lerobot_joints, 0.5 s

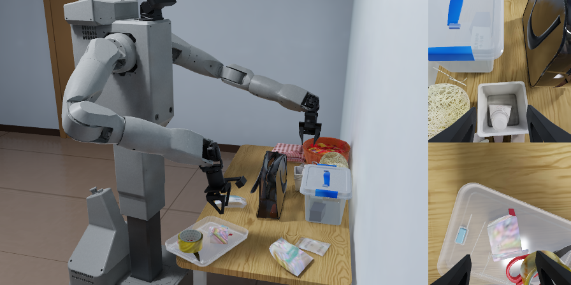R joints -56 -63 85 103 -116 -39 -46, 536 -284 143, 25 3 -97, 12 -99 0, 62. L joints 50 47 -56 -58 26 0 72, 700 311 213, 12 -74 -67, -99 -16 0, 48. Torso joints -227. Base. Head 0 57. Camera 1086 -1591 907, -38 86 -34, 91 41 0
{"right_j1.pos": -55.6, "right_j2.pos": -62.7, "right_j3.pos": 84.9, "right_j4.pos": 103.5, "right_j5.pos": -116.3, "right_j6.pos": -39.1, "right_j7.pos": -46.4, "right_grip.pos": 68, "left_j1.pos": 49.7, "left_j2.pos": 47.2, "left_j3.pos": -56.1, "left_j4.pos": -57.6, "left_j5.pos": 26.1, "left_j6.pos": 0.2, "left_j7.pos": 71.5, "left_grip.pos": 53, "t1.pos": -227.3, "forward.pos": 0.0, "left.pos": 0.0, "turn_left.pos": 0.0, "pan.pos": 0.0, "tilt.pos": 57.0}

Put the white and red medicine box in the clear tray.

{"done": true}
